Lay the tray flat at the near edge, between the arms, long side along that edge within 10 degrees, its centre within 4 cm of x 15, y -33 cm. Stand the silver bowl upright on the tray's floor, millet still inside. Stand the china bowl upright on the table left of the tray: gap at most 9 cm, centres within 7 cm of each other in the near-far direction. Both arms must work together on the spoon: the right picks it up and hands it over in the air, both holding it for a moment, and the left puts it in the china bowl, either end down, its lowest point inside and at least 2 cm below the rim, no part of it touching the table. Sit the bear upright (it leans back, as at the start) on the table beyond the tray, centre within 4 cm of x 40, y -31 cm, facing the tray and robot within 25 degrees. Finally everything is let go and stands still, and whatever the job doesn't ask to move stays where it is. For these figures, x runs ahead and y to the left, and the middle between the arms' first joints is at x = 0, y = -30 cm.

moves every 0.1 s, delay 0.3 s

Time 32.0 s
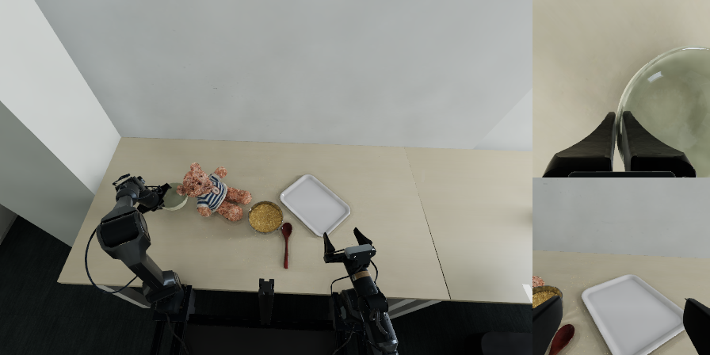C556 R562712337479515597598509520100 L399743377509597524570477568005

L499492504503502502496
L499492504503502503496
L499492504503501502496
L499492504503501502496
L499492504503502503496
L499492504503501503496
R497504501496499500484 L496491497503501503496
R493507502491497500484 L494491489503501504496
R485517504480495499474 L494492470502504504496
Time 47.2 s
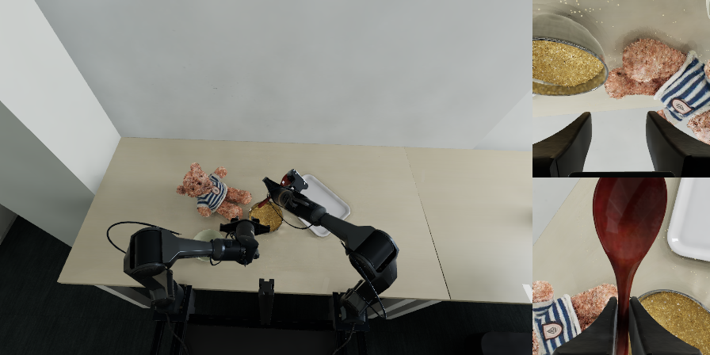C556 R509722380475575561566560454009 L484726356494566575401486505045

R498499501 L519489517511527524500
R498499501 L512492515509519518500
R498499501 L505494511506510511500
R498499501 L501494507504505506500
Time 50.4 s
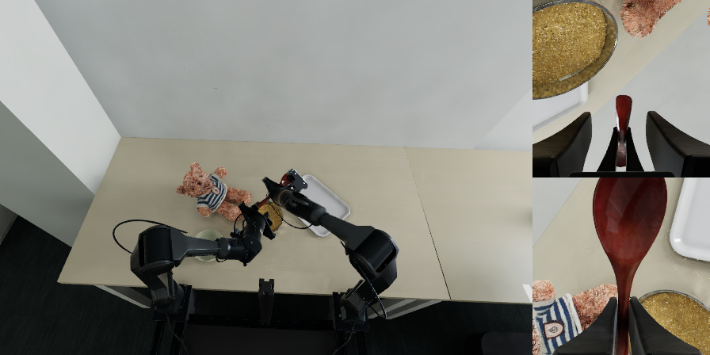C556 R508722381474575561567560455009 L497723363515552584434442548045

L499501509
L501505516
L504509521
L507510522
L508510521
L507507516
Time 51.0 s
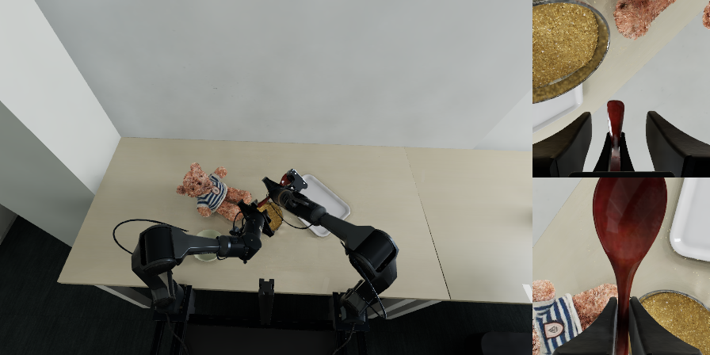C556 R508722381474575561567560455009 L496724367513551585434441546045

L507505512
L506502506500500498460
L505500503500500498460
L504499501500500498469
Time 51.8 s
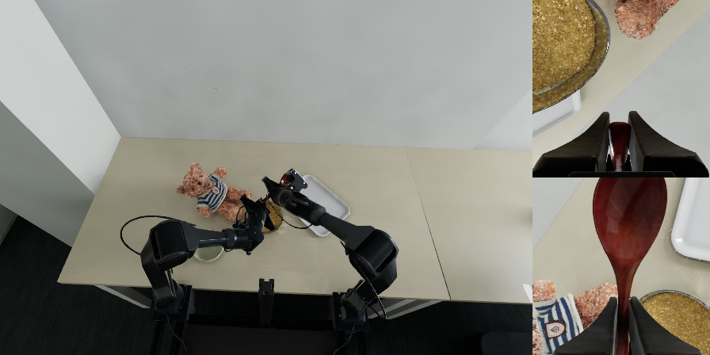C556 R508722381474574562566560456009 L497728374513552584434441547015

L503498502
L503498502
L503498502
L503498502
L502498501
L502498501
L502498501
L502498501
L501498500
L501498500
L501498500
L501498500
L501498500
L501498500
L501498500
L501498500
L501498500
L501498500
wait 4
R500500499500500500528
R500500499500500500528
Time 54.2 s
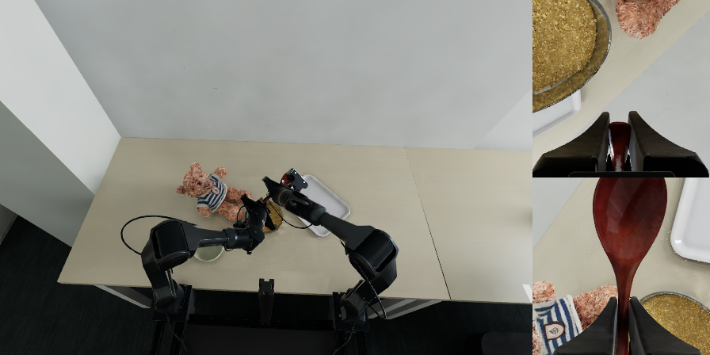C556 R508722381474574562566560456009 L498728374513552584434442547015

R500500499500500500520
R504499502 L497503499
R505499503 L497504499
R505499503 L497504499
R505499503 L497504498
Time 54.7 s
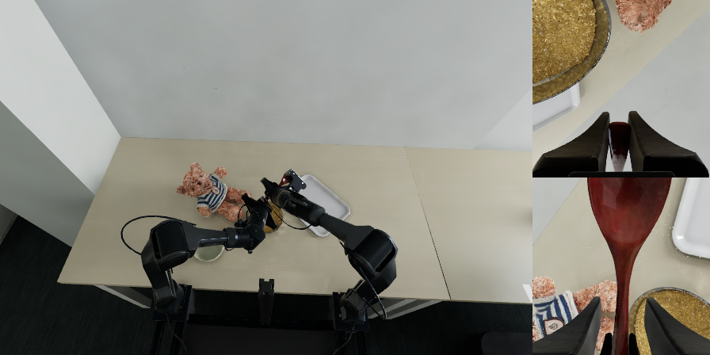C556 R507722380473575561567560456035 L499727374514551585433442546015

R505498502 L497504499
R504497501 L497504499
R507491497 L497504498
R509486493 L497504498
R518480486499501501500 L497504498499499500490
R525477480498501501500 L496504499
R539485478495500502500 L492502498499495497490
R552495479492501501500 L488500497499492493490
R565513483489502501500 L479497495498483485490
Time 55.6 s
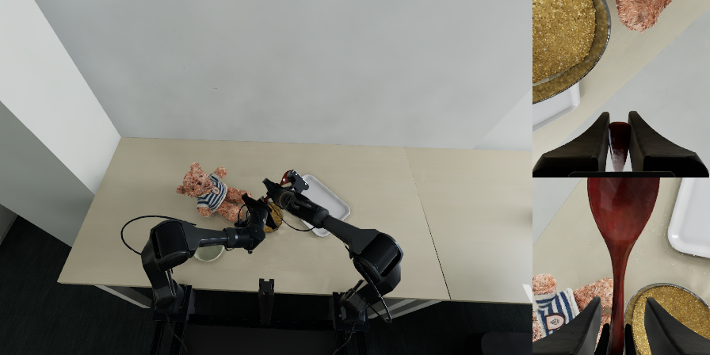C556 R509719377473575560567560456035 L499727374514551585433442546015

R572526485487502501500 L469495493497475478490
R574536489488502501500 L461493491496466471490
R573540491488502502500 L457492489496462467490
R571541492491502503500 L455491487496460464490
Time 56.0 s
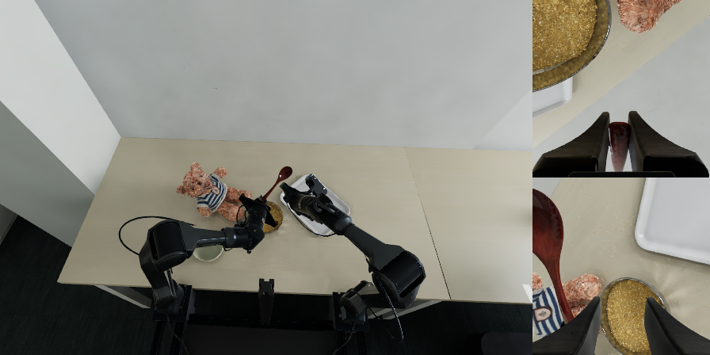C556 R526719370472580553566556450035 L496725374512550586422451539015

R570542493492501504500 L455492487497460463490
R566544494494501505500 L455494487497459463490
R564544494495501506500 L454495487497458464490
R554538495498501507500 L454497487496458464490
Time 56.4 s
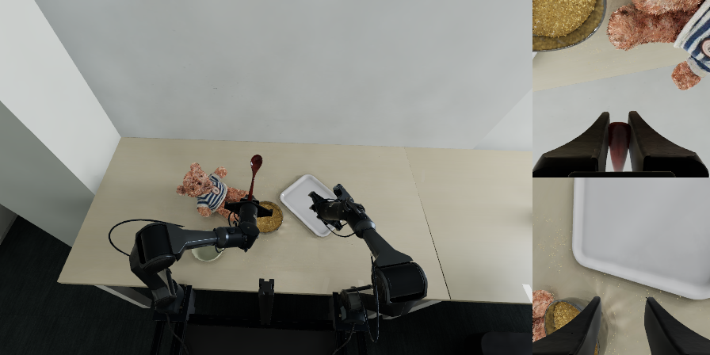C556 R550733366472586543563550441035 L485719373497552585401487504015

R545532496500501507500 L455498487496458463490
R529521497501500506500 L458499487496458463490
R518512499501500505500 L460500487495458463490
R508504499501500504500 L463501487495458463490
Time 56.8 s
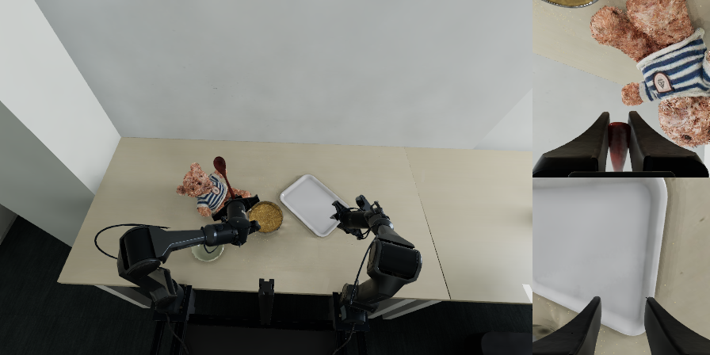C556 R571748363468587538559550437035 L472715370484559579412527461015

R503500500 L465502486495457463490
R501498501 L468502486494457464490
R501498501 L470503486494457464490
R501498500 L472503486494457465490
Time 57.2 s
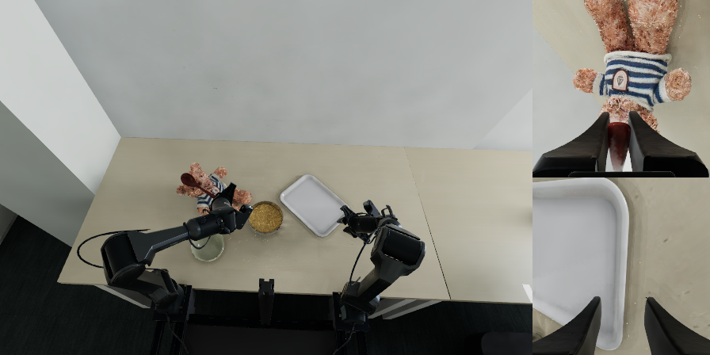C556 R577753362465585538558552437035 L459714367477571566456553428015

R501497500 L474504486495456465490
R501497500 L476504487495455466490
R501497500 L477505487495454467490
R501497500 L479506487494453468490
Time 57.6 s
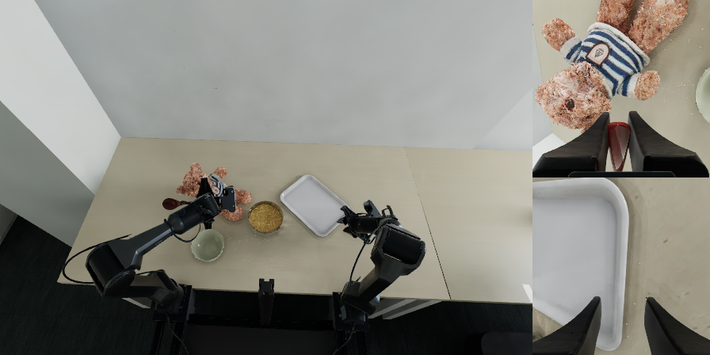C556 R577753362464585538558552438035 L448713364479584551516554417015

R501497501 L480507487493453469490
R500497501 L481510487493453471490
R501497501 L483511488492453471490
R501497501 L485515489492452472490
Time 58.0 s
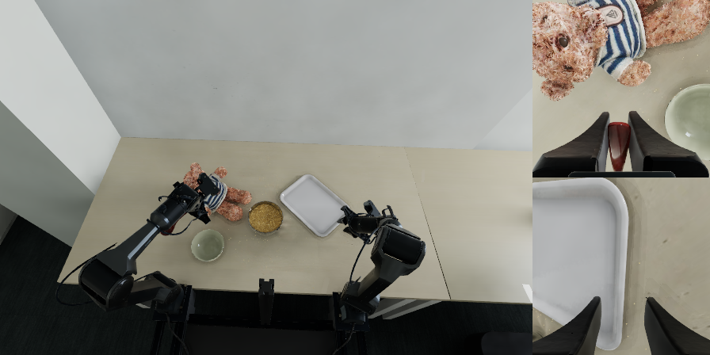C556 R577753362464585538558553438035 L439713361487592537571535438015

R500497501 L487518488492452471490
R500497501 L489523489492451472490
R500497500 L491525491493451472490
R501497501 L493528495495452473490
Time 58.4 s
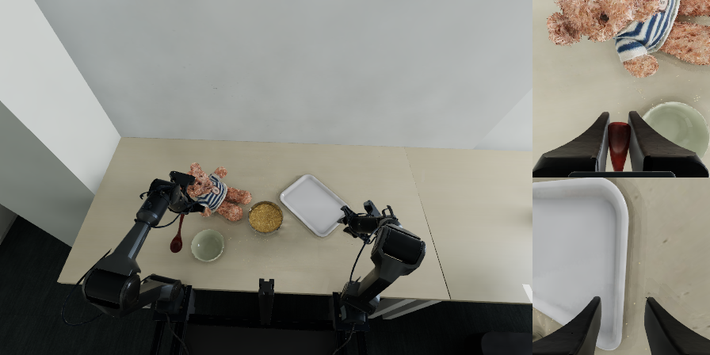C556 R577753362464585538558553438035 L432716359499597526598506484015

R501497501 L494531498497453474490
R500497501 L496535500498460479490
R501497501 L497538501498466483490
R501497501 L499539501498478488490
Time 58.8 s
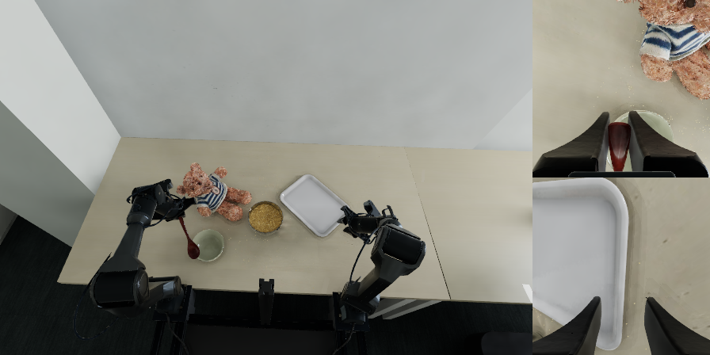C556 R577753362464585538558553438035 L426724356515596522587477543015

R501497501 L500539501499486492490
R500497501 L501533501499493496490
R501497501 L501528501500496498490
R501498501 L501521500
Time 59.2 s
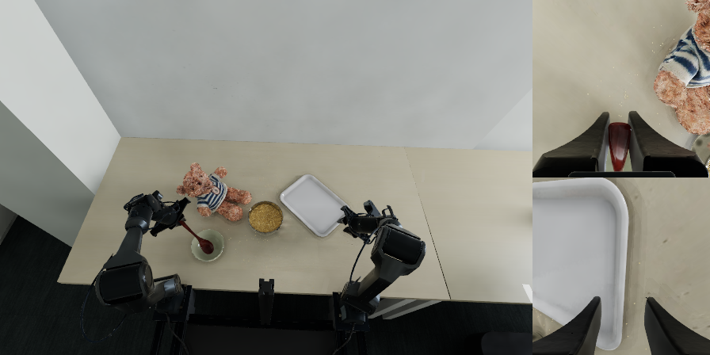C556 R577753362464585538558553438035 L425733356521594525569467565015

R501498501 L502517499
R501498501 L502512499
R501498501 L502509498
R501498501 L503507498498499498490
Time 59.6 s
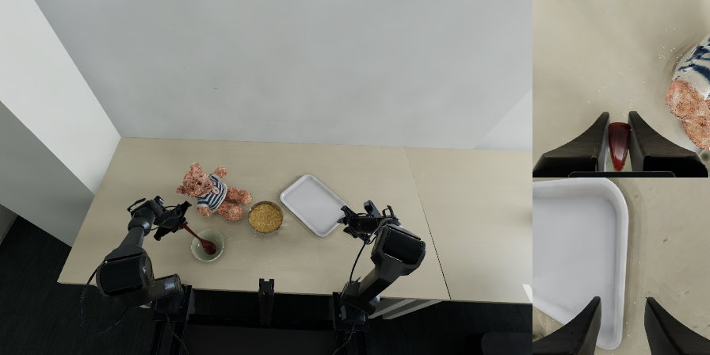C556 R577753362464585538558553438035 L425740356521594527566466567015

R501498501 L503507497498499498490
R500498501 L503507497498499498490
L503507497498499498490
L503507497498499498490
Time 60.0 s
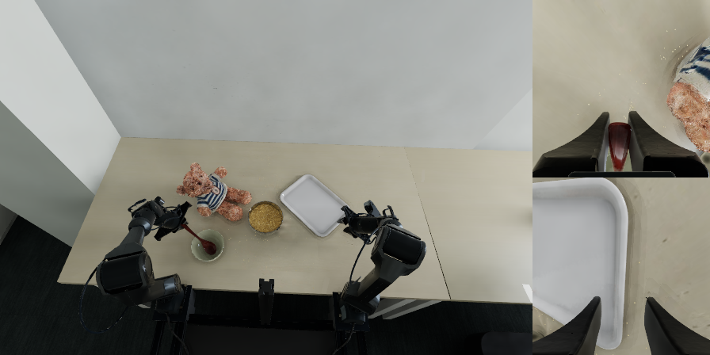C556 R577753362464585539557553437035 L425741357521594527566466567015

L503507497498499498490
L502505498
L501503499
hold
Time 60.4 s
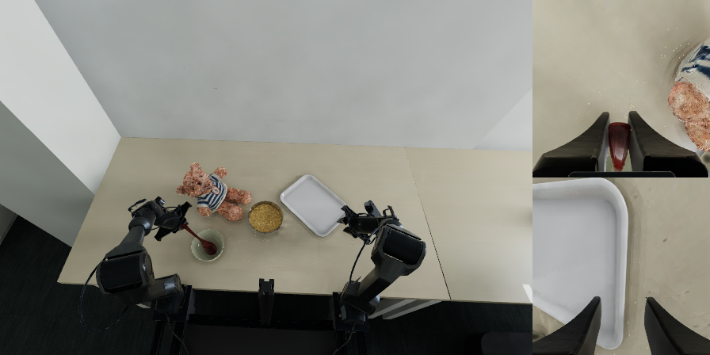C556 R577753362463584539556553437035 L425742356522594526566466567015

hold
hold
L500501500500499500522
L500501500500499500522
L500500500500499500517
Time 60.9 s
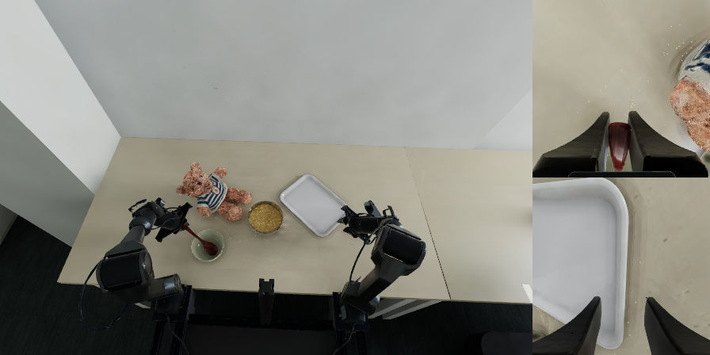C556 R577753362463584539556554437035 L426742356523594525565466568015

hold
hold
hold
hold
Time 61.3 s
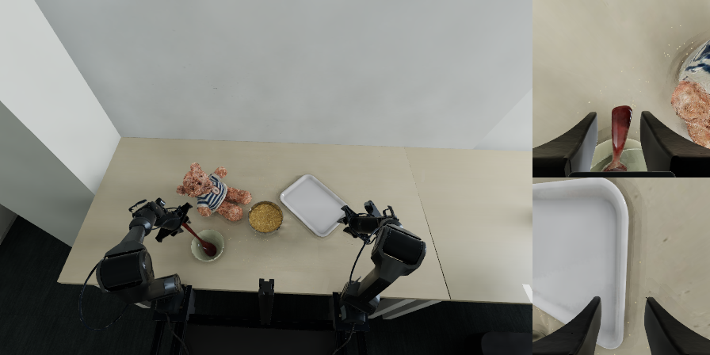C556 R577753362463584539556554437035 L426743356522594526565466568035

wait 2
L499496498
L498492497
L498481494500501500500
L497472492500502501500
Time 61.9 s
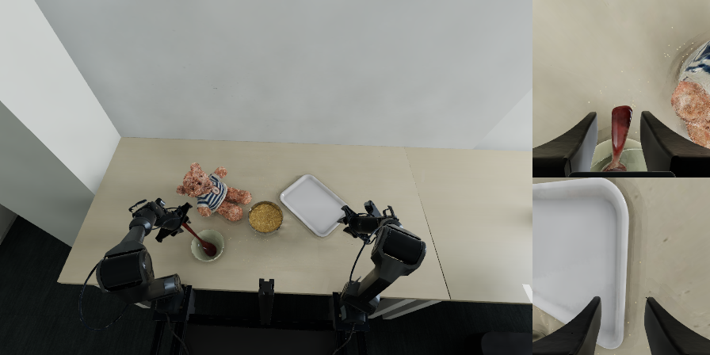C556 R577753362463584539556554437035 L426743356522594526565466568035

L508469495500506504500
L519472498500510506500
L542483503500515509500
L558492509500518511500
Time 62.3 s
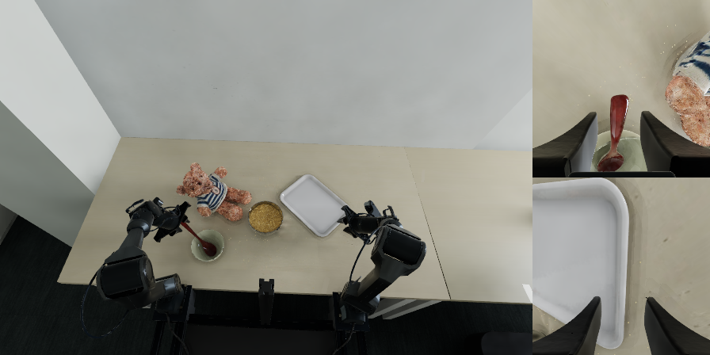C556 R577753362463584539556554437035 L426738354523594526564466568035

L571500514502519512500
L575504519505518513500
L578507521508517513500
L579508521510517513500
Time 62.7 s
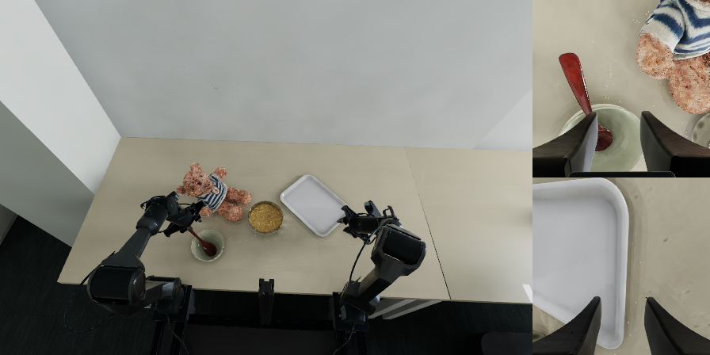C556 R577753362463584539556554437035 L440733354519596520578473556035

L574509520511516512500
L568509519512514511500
L551506515510511509500
L538504512509508507500
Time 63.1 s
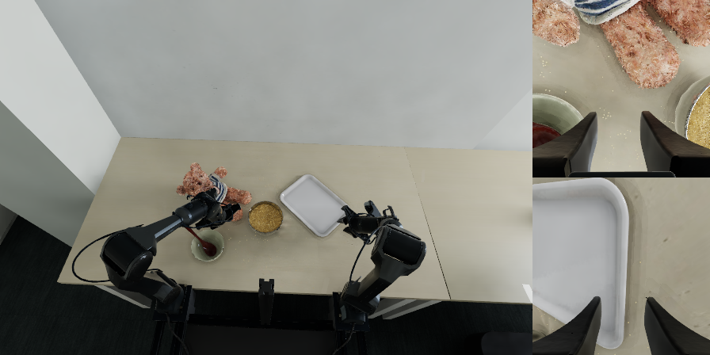C556 R577753362463584539556554437035 L469738359507597524592484535035

L520500509506505504500
L509498506504502503500
L503496504
L502496503
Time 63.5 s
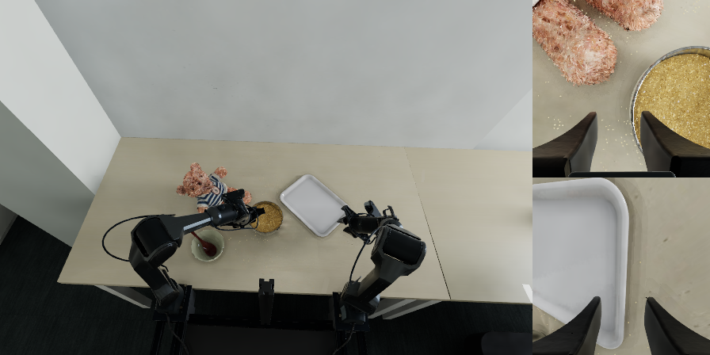C556 R577753362463584539556554437035 L482741361503595531596489525035

L501496503
L501496503
L501497502
L501496503
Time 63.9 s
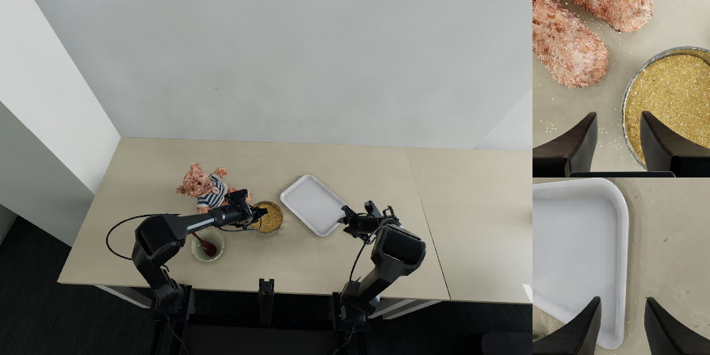C556 R577753362463584539556554437035 L484741362503594533596489524035

L501497503
L501497502
L501496502
L501496502
L501496503
L501496503
L501496503
L501497502
L501497502
L501496503
L501496502
L501497502
L501497503
L501497503
L500496502
L500496502
L500496503
L501499503
L502502503
L503508504
L504512505
L504515505
L504517505
L502514504
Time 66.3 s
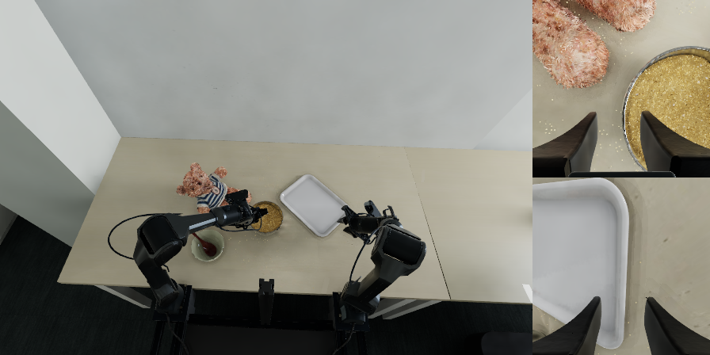C556 R577753362463584539556554437035 L484743362502594533596490525035

L501510503
L501505503
L500502502
L500500502501502501465
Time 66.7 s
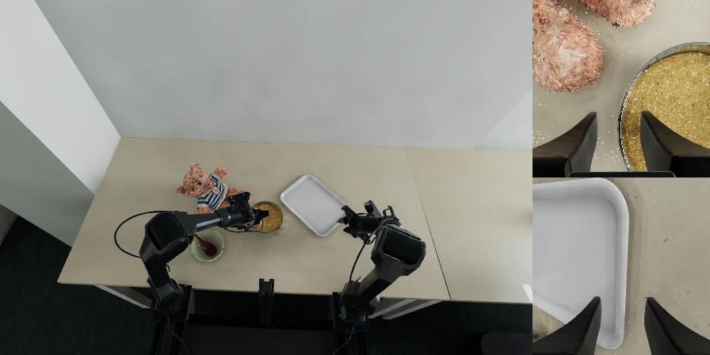C556 R577753362463584539556554437035 L485749363502594533596490525035

L500500502501502501465
L499500502501502501479
hold
L499500502
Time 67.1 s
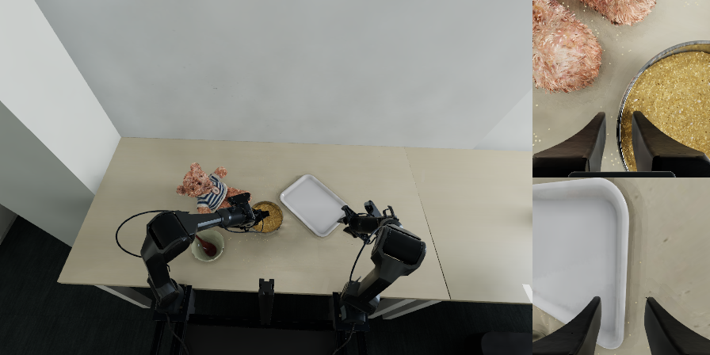C556 R577753362463584539556554437035 L485749363502594533596489525013

hold
L499496502
L499492502
L499483502
L499475502
L496463501
L494452503
L487444503504500496496
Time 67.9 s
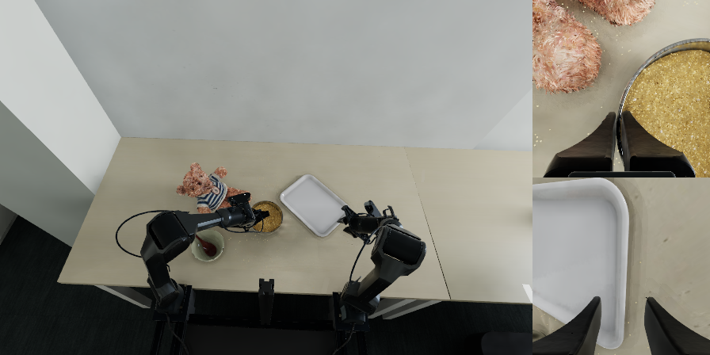C556 R577753362463584539556554437035 L484748363500595532597492523004

L481440504505500495496
L474445502504500495496
L471450500504500497496
L476461500504500497496
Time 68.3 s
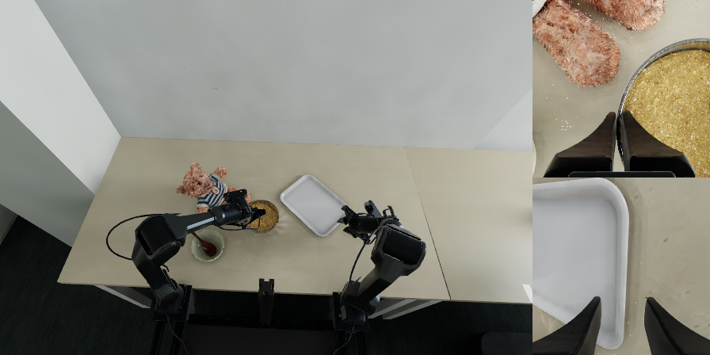C556 R577753362463584539556554437035 L480739361498595530597495523004

L482469500503501497496
L491478502503501497496
L498483503503501497496
L502486504504500497496
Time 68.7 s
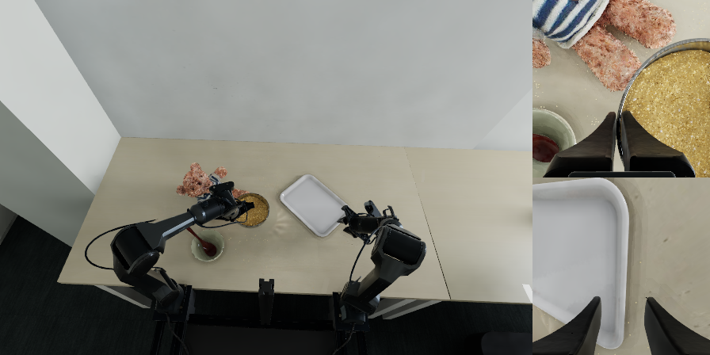C556 R577753362463584539556554437035 L470727360499595531597493524004

L503486505504500497496
L503486505504500497496
L503486505504500497496
L503486505505500497496
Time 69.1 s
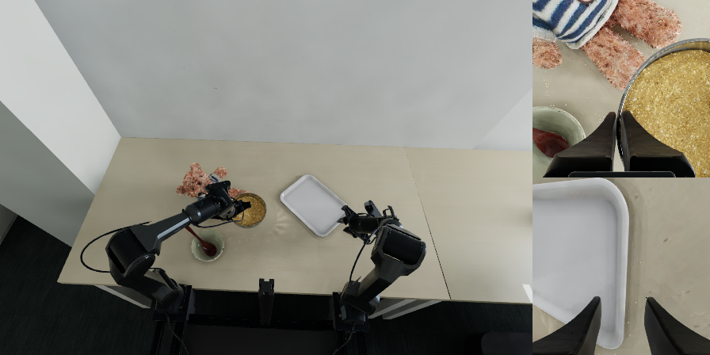C556 R577753362463584539556554437035 L469726360499595530597494523004

L503486506505500496496
L503487506504500497496
L503489506504500497496
L503489505504500497496
L503489505504500497496
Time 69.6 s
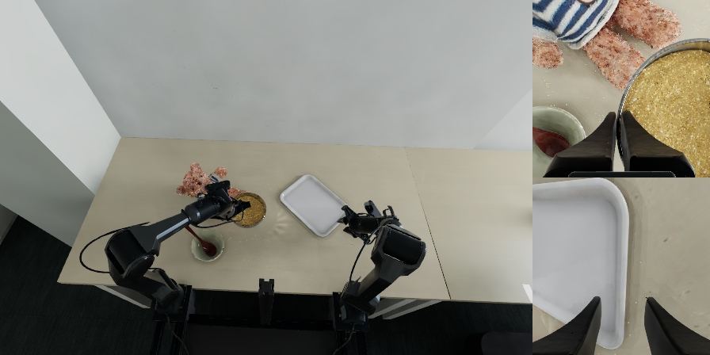C556 R577753362463584539556554437035 L469725360499595530597493523004

L503489505504500497496
L503489505504500497496
L503490505504500497496
L503491505503500498496
L503494505
L503494505
L503495505
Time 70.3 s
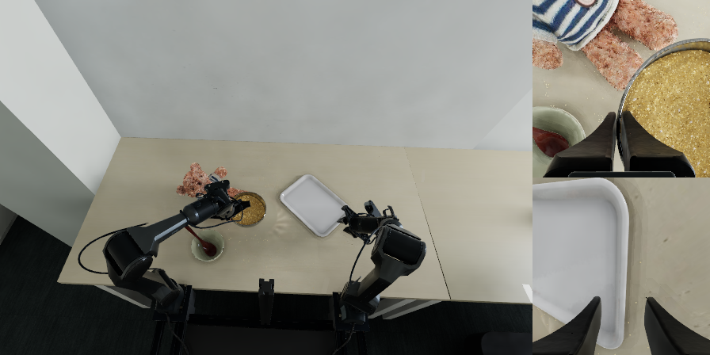C556 R577753362463584539556554437035 L469724360500595531597492523004

L503495504
L502495504
L502496504
L502496504
L502496504
L502496504
R499502502 L502495504
R498505503 L502496504
R496510506500501499500 L502497503
R495515508 L501498503
R495518508 L501498502
R494519507 L501498502
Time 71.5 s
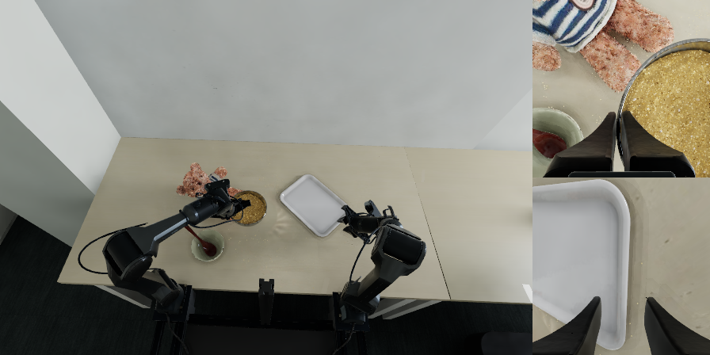C556 R577753363463584540555554437035 L469723360501595532597491523004

R495517506499500499496 L501498502
R496515504 L501498503
R498512502499500499482 L501498502
R499510501499499499484 L501498502
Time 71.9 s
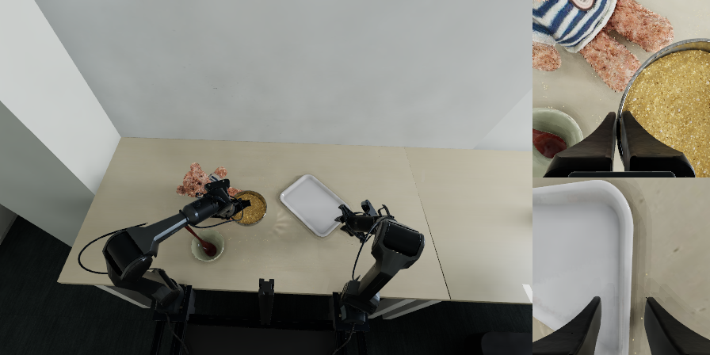C556 R575757366464584540555554436034 L469723360501595532597491523004

R499508500499499499492 L501498502
R499507499 L501498502
R500506499 L501498502
R500506499 L501498502
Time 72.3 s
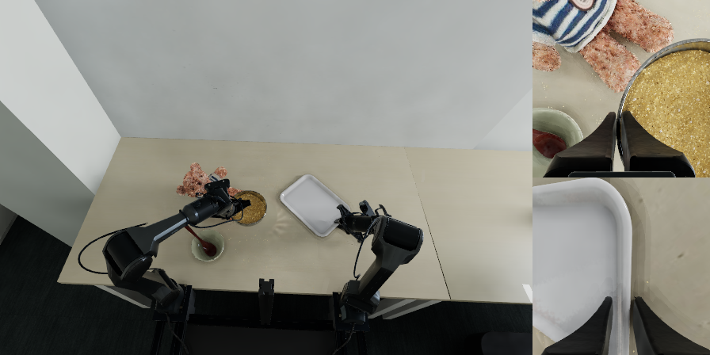C556 R575760367464584540554554436016 L469723360501595532597491523004

R500505499499499498483 L501498502
R500505499499499498483 L501498502
R500505498499499499492
R500505498499500499492
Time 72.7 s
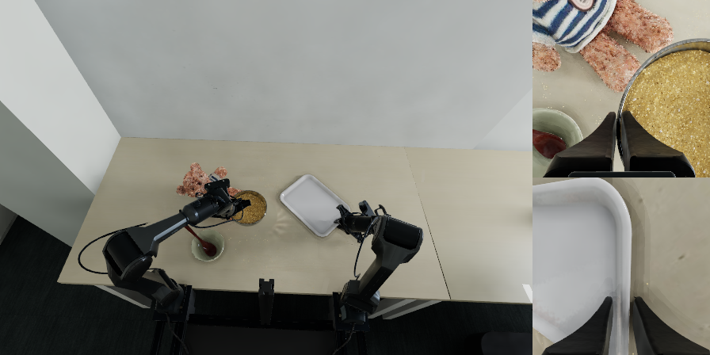C556 R574760367464584540554554436012 L469723360501595532597491523004

R500505498499500499492
R500501498499500500492
R500498497500500501492
R499488498503500504492
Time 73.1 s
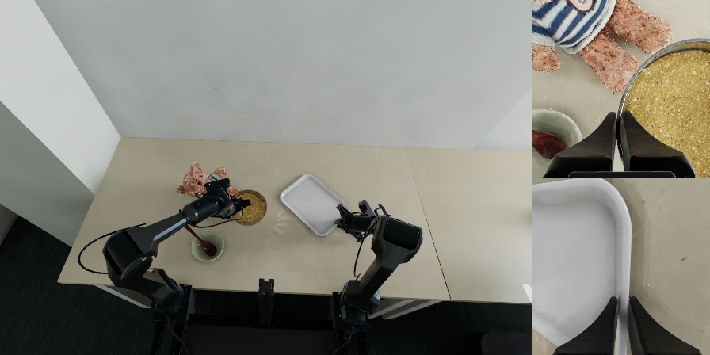C556 R574760367464584541555554437008 L469723361502594533597490523004

R497478498505500506492
R496469498508500509492
R494463498509499511493
R494465497509498511494
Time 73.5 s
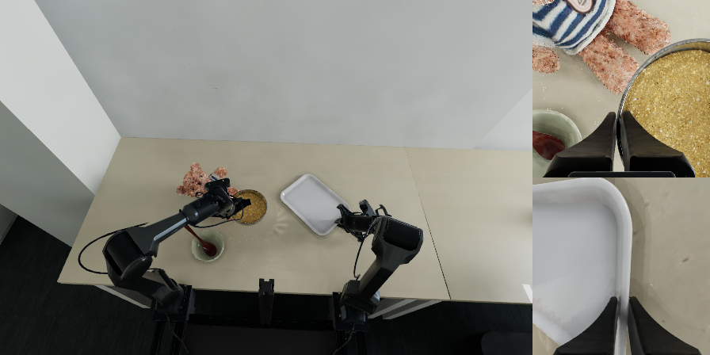C556 R575758368463582543554557438008 L469723361502594533597490523004

R493467497509498511494
R493475497507498508495
R493481498505498506496
R493489498503498505496
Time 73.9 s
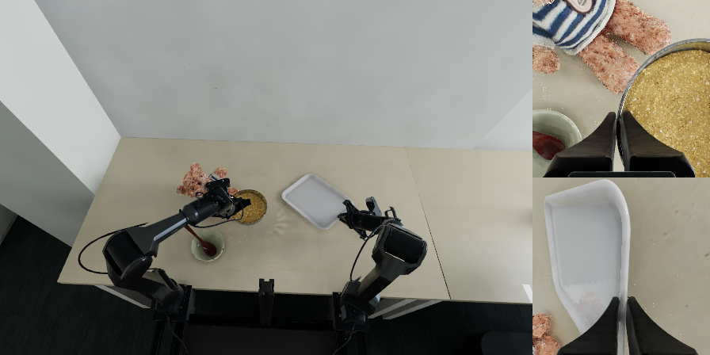C556 R575747368456573552547568444005 L469723361502594533597490523004

R493493497502498504496
R494496498501499503496
R495497498
R494497498
